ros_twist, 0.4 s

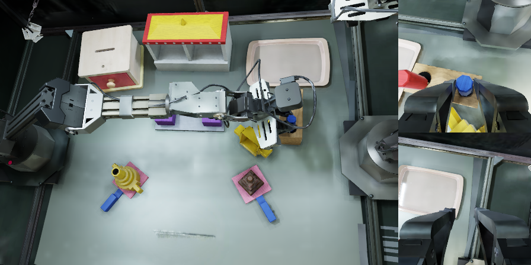R 243 -376 222, 42 7 -90, 17 -99 0, 22. L 62 -249 97, 13 -69 -71, -99 -17 -1, 23. Camera -241 -192 854, 33 20 -92, 7 -98 -18

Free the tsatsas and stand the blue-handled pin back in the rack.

right_twist: {linear: {x: -0.001, y: 0.000, z: -0.001}, angular: {x: 0.00, y: 0.00, z: 0.00}}
right_gripper: {position: 0.023}
left_twist: {linear: {x: 0.001, y: 0.000, z: 0.000}, angular: {x: 0.00, y: 0.00, z: 0.00}}
left_gripper: {position: 0.010}
